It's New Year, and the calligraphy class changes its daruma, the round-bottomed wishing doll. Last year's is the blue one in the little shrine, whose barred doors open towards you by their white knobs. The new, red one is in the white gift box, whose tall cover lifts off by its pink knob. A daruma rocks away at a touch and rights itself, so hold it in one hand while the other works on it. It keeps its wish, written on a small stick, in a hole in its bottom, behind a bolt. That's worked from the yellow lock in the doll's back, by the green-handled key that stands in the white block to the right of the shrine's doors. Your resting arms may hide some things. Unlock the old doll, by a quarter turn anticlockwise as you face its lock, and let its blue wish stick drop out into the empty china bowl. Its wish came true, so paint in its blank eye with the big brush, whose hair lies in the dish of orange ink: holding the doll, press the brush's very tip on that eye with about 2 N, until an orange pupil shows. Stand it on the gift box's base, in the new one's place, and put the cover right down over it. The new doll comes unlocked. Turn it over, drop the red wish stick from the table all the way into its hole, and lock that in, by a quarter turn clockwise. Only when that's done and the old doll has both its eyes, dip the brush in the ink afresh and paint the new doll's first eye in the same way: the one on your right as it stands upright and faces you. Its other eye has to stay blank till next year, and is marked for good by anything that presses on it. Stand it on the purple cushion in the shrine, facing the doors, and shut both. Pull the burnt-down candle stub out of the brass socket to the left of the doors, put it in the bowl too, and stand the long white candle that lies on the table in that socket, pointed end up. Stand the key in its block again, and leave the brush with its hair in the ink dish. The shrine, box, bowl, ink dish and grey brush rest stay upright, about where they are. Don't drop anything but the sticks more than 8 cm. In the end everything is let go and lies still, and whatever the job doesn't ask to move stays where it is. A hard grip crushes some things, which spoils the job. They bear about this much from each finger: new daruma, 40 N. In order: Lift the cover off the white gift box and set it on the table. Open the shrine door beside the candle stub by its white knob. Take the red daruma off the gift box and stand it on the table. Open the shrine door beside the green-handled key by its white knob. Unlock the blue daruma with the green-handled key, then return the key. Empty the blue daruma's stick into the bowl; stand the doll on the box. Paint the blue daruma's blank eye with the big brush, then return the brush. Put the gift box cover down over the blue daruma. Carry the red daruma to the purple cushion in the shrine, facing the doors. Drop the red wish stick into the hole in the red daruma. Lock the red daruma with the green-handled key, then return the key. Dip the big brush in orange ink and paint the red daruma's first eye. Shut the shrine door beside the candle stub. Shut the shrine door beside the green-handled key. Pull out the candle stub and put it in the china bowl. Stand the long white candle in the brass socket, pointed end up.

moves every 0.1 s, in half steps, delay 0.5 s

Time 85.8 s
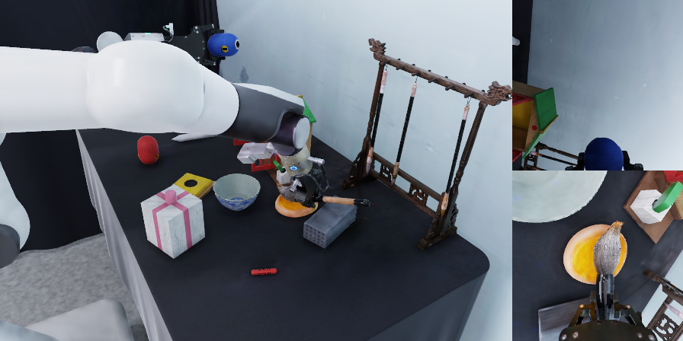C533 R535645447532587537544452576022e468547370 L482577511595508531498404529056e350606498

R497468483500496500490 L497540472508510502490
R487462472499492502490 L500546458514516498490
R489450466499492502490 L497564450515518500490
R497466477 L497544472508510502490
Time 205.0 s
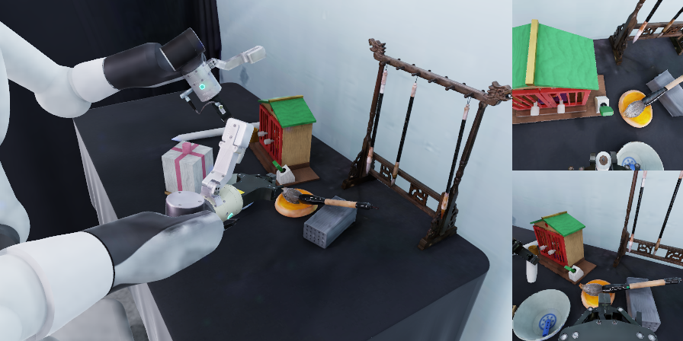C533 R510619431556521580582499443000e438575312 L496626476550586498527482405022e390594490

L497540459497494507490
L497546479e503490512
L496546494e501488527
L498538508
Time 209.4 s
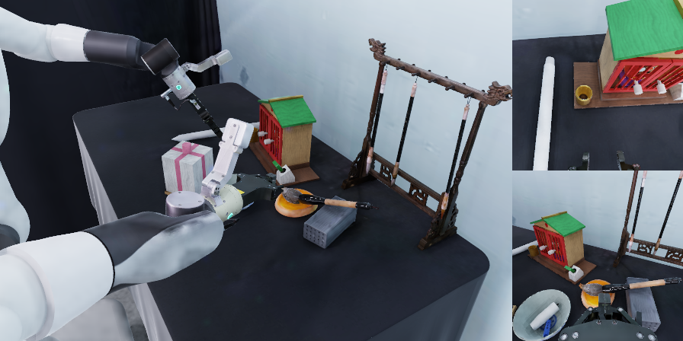C533 R510619431556521580582499443000e438575312 L476641521554584503530485406043e363576526

L487502538505498504500
L487502538505496504500
L491500529
L494500523
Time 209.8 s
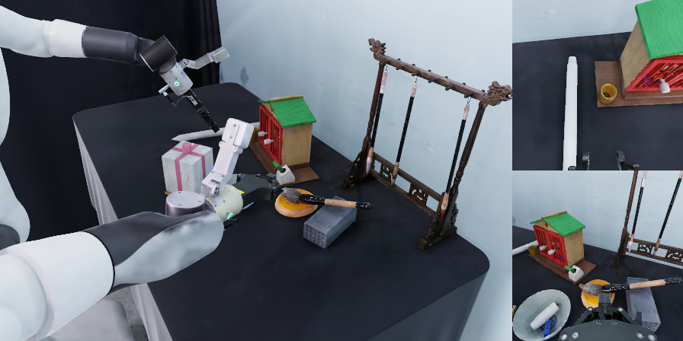C533 R510619431556521580582499443000e438575312 L472642532551585509532490406043e361574528

L493500519502500501500
L494500517504498502500
L495498515
L495500515
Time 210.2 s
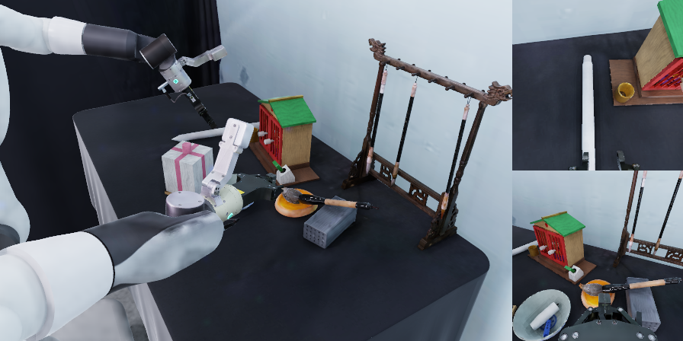C533 R510619431556521580582499443000e438575312 L469643539549586512533494406043e360572529

L494500517502500501500
L496500514
L498498508
L500498504
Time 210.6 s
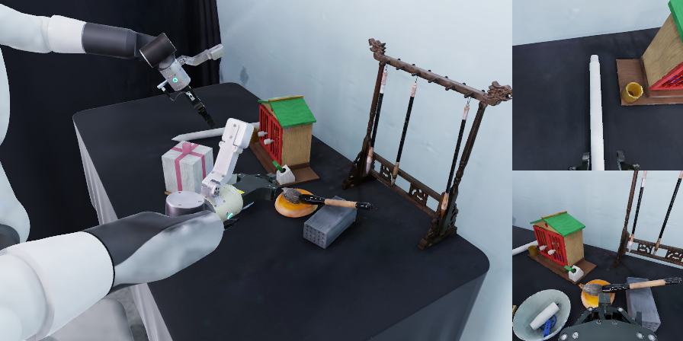C533 R510619431556521580582499443000e438575312 L468643542548586513534495406043e359572529

hold
hold
hold
L506504501
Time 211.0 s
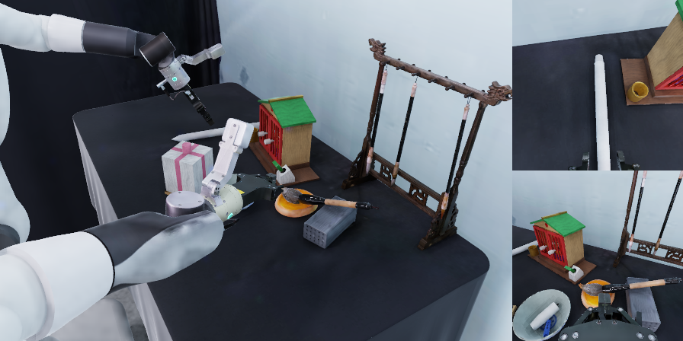C533 R510619431556521580582499443000e438575312 L467643544548587514534496406043e359571529

L511510501
L519520498
L522526499
L522528499
L522526501
L518522499
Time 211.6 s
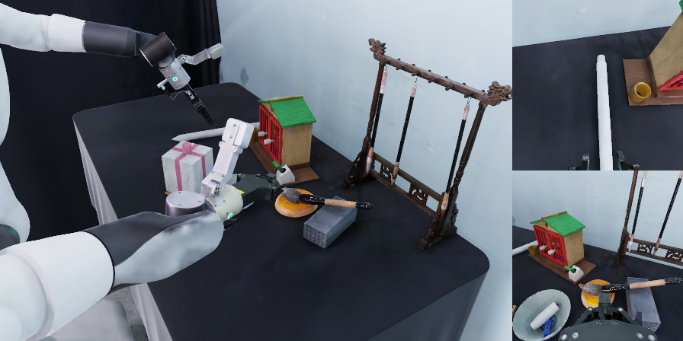C533 R510619431556521580582499443000e438575312 L467644545548587514534497406043e360571529

L512512499
L510510498
L511510501
L509512500
